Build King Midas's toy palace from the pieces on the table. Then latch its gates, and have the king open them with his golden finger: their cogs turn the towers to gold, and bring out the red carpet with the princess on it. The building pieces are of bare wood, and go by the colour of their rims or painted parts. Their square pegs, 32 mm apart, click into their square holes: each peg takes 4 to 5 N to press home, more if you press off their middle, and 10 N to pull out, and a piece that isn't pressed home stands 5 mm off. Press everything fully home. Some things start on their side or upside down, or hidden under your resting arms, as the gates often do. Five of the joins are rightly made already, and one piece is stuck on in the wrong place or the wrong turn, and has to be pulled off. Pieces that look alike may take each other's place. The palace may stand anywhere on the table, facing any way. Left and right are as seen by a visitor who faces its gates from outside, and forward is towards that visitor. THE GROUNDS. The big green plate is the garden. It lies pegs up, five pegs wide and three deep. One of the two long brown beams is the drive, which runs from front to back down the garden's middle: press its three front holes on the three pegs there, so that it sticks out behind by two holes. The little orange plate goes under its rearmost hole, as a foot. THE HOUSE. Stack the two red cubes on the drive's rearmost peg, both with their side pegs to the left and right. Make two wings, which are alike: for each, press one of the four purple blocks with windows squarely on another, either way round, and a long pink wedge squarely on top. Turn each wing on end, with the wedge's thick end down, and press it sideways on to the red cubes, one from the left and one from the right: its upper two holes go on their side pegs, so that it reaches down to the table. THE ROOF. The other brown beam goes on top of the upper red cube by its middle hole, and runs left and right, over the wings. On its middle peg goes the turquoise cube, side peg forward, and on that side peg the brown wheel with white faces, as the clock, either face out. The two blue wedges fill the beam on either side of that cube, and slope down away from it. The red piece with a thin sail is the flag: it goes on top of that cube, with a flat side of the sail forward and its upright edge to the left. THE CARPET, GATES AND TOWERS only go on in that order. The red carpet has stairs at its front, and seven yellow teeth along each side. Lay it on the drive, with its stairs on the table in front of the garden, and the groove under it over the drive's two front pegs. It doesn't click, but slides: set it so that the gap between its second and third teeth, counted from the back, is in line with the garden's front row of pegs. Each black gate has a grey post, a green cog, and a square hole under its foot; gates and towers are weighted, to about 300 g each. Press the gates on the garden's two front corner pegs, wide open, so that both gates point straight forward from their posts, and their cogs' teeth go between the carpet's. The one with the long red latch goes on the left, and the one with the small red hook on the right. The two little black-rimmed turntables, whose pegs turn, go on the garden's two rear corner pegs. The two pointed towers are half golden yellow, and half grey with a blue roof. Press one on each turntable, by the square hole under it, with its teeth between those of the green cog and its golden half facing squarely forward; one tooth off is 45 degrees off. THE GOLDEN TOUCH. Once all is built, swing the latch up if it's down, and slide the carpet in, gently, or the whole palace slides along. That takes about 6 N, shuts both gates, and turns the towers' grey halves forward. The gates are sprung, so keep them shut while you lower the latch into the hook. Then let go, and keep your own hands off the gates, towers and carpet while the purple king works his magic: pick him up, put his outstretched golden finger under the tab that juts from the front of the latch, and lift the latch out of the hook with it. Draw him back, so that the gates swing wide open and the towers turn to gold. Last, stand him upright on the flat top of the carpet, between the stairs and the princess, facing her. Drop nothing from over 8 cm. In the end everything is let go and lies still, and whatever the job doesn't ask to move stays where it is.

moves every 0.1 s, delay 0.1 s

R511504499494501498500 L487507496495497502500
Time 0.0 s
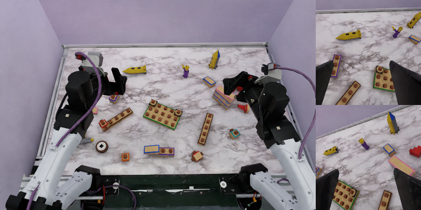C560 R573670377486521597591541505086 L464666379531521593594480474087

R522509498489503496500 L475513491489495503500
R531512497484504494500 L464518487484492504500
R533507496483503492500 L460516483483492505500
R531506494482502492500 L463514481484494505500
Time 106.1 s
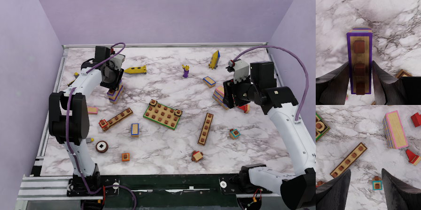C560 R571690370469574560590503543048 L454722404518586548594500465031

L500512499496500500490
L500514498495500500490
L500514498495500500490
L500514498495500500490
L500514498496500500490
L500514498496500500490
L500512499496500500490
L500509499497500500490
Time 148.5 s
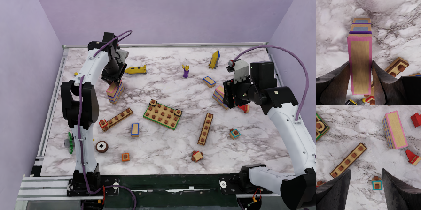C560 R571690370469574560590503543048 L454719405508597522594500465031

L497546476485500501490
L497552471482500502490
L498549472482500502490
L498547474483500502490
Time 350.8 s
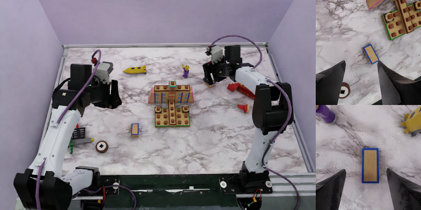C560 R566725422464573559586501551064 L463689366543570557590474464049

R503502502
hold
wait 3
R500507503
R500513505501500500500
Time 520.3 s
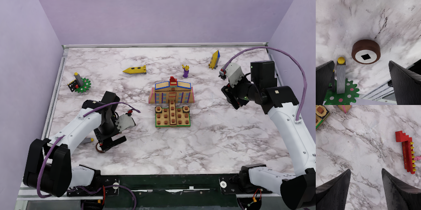C560 R574688372468574560570476567048 L447729339502600503546502411085

R504504501 L496514490496506503500
R503502501 L497513493497505503500
L498511496499504502500
L498510497499503502500
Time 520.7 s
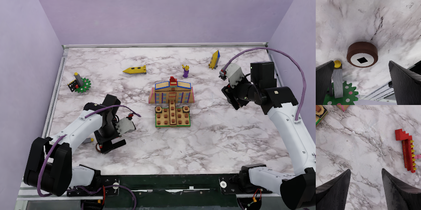C560 R575690372470574560571476566048 L446732337500600501542500409085

L498511496498502502500
L498511496498502502500
L498512495497501502500
L497509495498501502500
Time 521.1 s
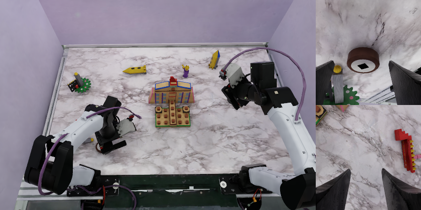C560 R575690372470574560571475566048 L446735337500600501542501409085

L497506495498501502500
L497503495
L497502495498501502500
L497502494497501502500
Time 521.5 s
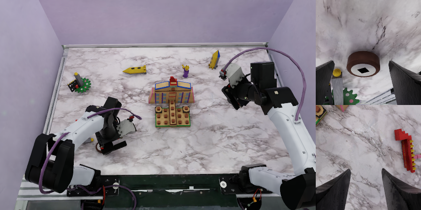C560 R575690372470574560571475566048 L446737337500600501542501409085

L497502494497501502500
L497502493497501502500
L497502493497501502500
L497502493497501502500
L497502494497501502500
L497502494497501502500
L497502494497501502500
L498501494498501502500
L498501495
L498501495
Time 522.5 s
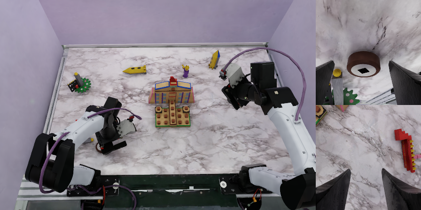C560 R575690372470574560571475566048 L446737337500600501541501409085

L498501495
L498501495
L498501495
L498501495
L498501495
L498501496
L498500497
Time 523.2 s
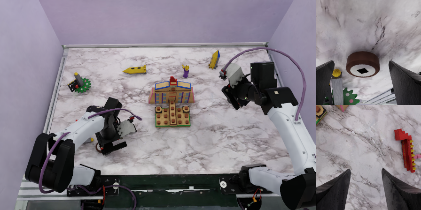C560 R575690372470574560571475566048 L446737337499600501541501409085

L499500498
L499500498
L499500498
R496499500496505504516 L499500498499500500460
R493499501491509509516 L499500498499500500460
R490499502487513513512 L499500498499500500460
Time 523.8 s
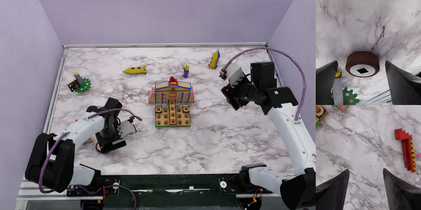C560 R575690372470574560573477565058 L446737337499600501541501409062

R487497503485515515500 L499500498499500500460
R485496501484516517500 L499500498499500500460
R484495499483517517500 L499500498499500500460
R483495499482517518500 L500500498
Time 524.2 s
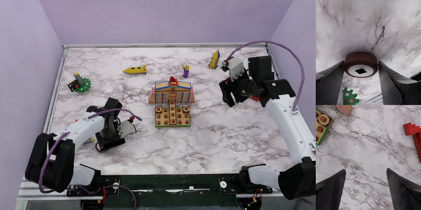C560 R572690374470577556584494554064 L446737337499600501541501409051

R483495499481517517500 L500500498
R483496498481517517500 L500492499
R483496498481518517500 L500484500
R483495498481518516500 L503469502502499501490
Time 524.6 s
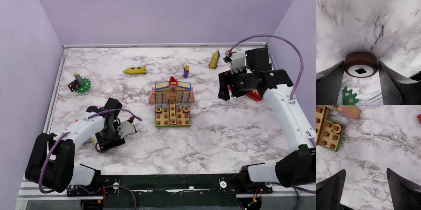C560 R569689376467581549591513539064 L446737336499600500540500409051

R484495499481518515500 L508456508507497502490
R487495498485513512500 L508459510508497502490
R487496498485513512500 L512466510512492504490
R486496498484514512500 L513476509515488506490
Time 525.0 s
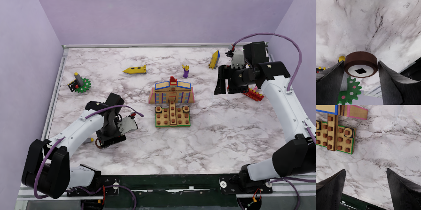C560 R565689377465583544594529520064 L448728338498600504540505408051

R485494501482517513500 L519481512520485505490
R484495502481518513500 L524481517525482502490
R484495501480519513500 L525482523528479498490
R484495501479519513500 L527484526530478495490
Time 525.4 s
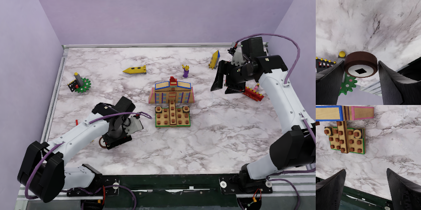C560 R562688379463585538592540500064 L453724337490598516545518412051

R484495501479519513500 L529485528531478492490
R484495501479520513500 L531485529531479490490
R485496501479520512500 L530485528531479488490
R485495502478520511500 L530486527530479487490
